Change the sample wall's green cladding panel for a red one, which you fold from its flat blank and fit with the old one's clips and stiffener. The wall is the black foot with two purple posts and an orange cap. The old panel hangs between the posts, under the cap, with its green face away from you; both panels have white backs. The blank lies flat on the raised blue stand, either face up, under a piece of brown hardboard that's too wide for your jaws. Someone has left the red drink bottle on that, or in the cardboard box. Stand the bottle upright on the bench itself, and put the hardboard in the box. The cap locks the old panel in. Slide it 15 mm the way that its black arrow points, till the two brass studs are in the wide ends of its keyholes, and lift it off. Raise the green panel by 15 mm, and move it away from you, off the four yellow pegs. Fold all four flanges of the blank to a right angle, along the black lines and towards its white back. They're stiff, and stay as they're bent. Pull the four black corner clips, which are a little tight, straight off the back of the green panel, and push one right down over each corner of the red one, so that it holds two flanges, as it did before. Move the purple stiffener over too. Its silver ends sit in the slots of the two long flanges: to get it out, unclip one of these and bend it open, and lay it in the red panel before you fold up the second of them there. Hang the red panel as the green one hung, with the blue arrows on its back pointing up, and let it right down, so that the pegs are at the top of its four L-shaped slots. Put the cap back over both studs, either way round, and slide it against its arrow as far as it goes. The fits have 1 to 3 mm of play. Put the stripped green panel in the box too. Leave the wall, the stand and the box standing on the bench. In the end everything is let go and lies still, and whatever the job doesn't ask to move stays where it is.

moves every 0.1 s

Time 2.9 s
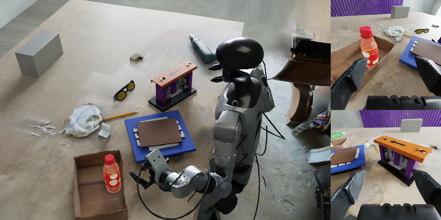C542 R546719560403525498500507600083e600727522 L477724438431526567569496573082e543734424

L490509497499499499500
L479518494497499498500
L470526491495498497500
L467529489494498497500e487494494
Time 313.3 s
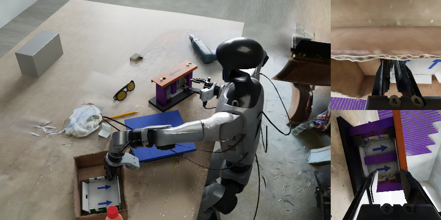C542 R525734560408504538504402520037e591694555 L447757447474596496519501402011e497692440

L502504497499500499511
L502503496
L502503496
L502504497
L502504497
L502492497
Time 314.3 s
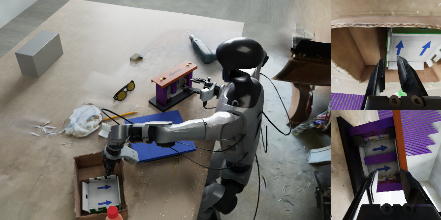C542 R525734560408504538504402520037e591694555 L446745446473596494519500402018e498685438

L503472503
L502478501
L501482500
L501491501
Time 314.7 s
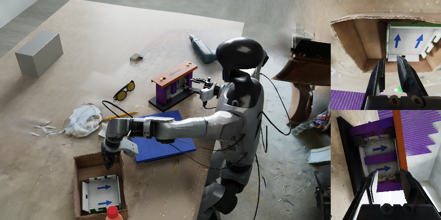C542 R525734560408504538504402520037e591694555 L447737446474596494519499402018e498682438

L501496502
L501500502
L500500503
L500500502
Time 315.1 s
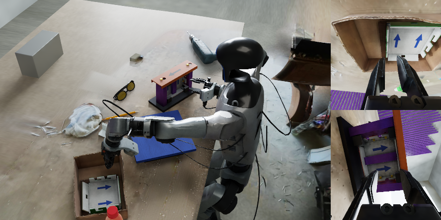C542 R525734560408504538504402520037e591694555 L447737446474596494519499402018e498682438

L500500502
L501501502
L500501502
L500500503
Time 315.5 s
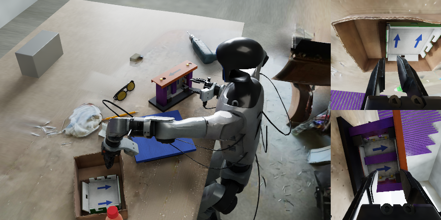C542 R525734560408504538504402520037e591694555 L447737446474596494519499402018e498681438

L500500502
hold
L500501502
L499500502
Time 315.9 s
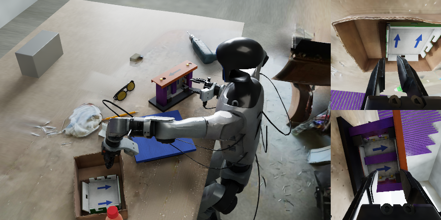C542 R525734560408504538504402520037e591694555 L447737446474597494519499402018e498681438

L499500502
hold
hold
L501502501
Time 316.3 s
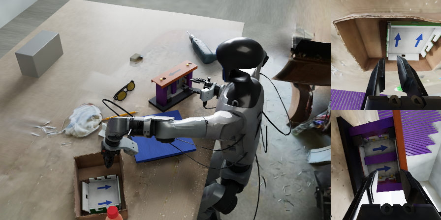C542 R525734560408504538504402520037e591694555 L447736446474596495519499402018e498682439

L501502501
L501502501
hold
hold
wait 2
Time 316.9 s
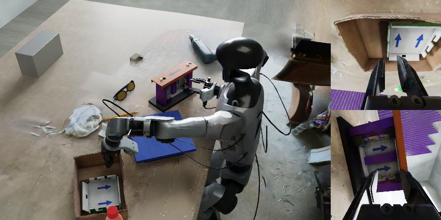C542 R525734560408504538504402520037e591694555 L447736446474596495519500402018e498681439

hold
hold
hold
hold
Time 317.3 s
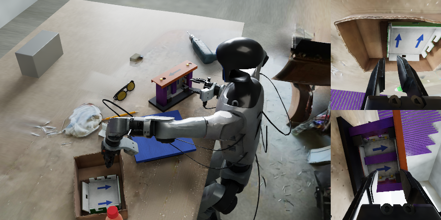C542 R525734560408504538504402520037e591694555 L447737446474596495519500402018e498681439

hold
hold
hold
hold
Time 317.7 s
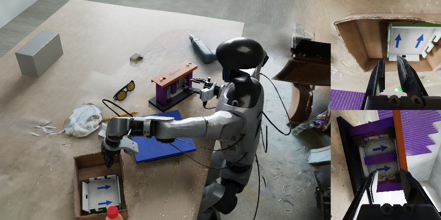C542 R525734560408504538504402520037e591694555 L447737446474597495519500402018e498682439

done
